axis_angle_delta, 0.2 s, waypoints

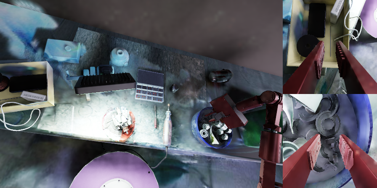R 319 -596 79, -5 16 -99, 96 28 0, 28. L 616 390 246, 0 -47 -88, -100 -1 0, 17. Base. Head -20 72. Camera 327 -21 744, 28 -30 -91, -26 -94 22

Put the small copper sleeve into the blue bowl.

right rotation: -0.72 -0.47 -0.51 0.1; gripper: 2.7
left position: 0.0 0.0 0.0; rotation: 0.91 0.40 -0.13 0.1; gripper: 1.6
base: 0.0 0.0 0.0
head: 0.1 0.0
